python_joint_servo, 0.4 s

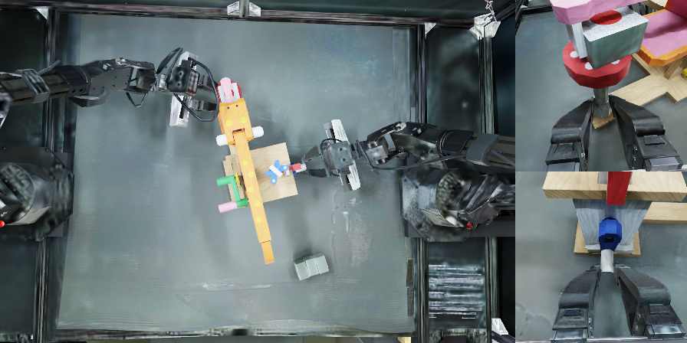R joints -36 3 63 -72 -43 29, 65 -141 45, -24 77 -60, 95 30 0, 14. L joints 44 21 35 -109 47 147, 206 37 59, -12 -89 -43, -99 15 -3, 16. Camera 10 10 846, 5 -6 -100, 1 -100 6
right.servo_j([-0.630, 0.049, 1.092, -1.257, -0.743, 0.504])
right.gripper.move(0.014)
left.servo_j([0.767, 0.374, 0.603, -1.903, 0.820, 2.557])
left.gripper.move(0.016)

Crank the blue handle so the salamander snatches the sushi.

right.servo_j([-0.693, 0.047, 1.035, -1.356, -0.753, 0.591])
right.gripper.move(0.000)
left.servo_j([0.772, 0.385, 0.603, -1.889, 0.817, 2.552])
left.gripper.move(0.000)
